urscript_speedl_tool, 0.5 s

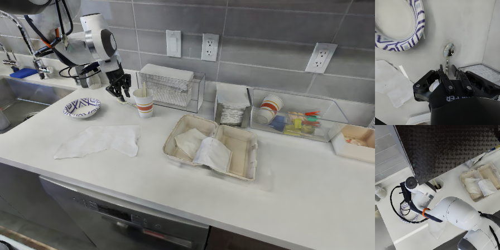R -285 443 759, 13 99 9, 46 -14 88, 34. Camera 667, 2 62 78, 100 -3 0

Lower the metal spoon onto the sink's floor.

speedl(in_tool([-0.001, 0.001, 0.033, -0.01, 0.00, -0.02]), a=5)
rq_move(157)
